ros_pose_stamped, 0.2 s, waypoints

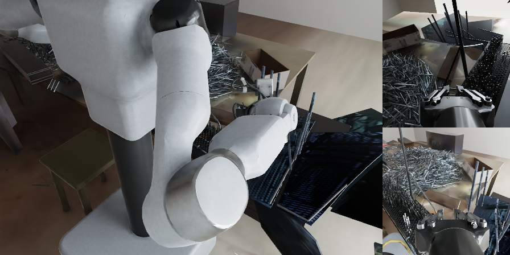R 283 -233 781, 64 55 -54, 66 -75 1, 23. L 336 225 741, 45 -58 -68, -86 -50 -14, 16. Camera -432 -549 1324, 63 46 -63, 60 -80 0
right_pose: {position: {x: 0.2825, y: -0.2335, z: 0.7809}, orientation: {x: -0.819, y: -0.312, z: -0.453, w: 0.164}}
right_gripper: {position: 0.0231}
left_pose: {position: {x: 0.3360, y: 0.2246, z: 0.7413}, orientation: {x: 0.781, y: -0.481, z: 0.373, w: 0.142}}
left_gripper: {position: 0.0160}

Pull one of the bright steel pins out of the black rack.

right_pose: {position: {x: 0.2786, y: -0.2098, z: 0.7821}, orientation: {x: -0.795, y: -0.361, z: -0.449, w: 0.190}}
right_gripper: {position: 0.0217}
left_pose: {position: {x: 0.2833, y: 0.1537, z: 0.7183}, orientation: {x: 0.740, y: -0.587, z: 0.284, w: 0.168}}
left_gripper: {position: 0.0158}
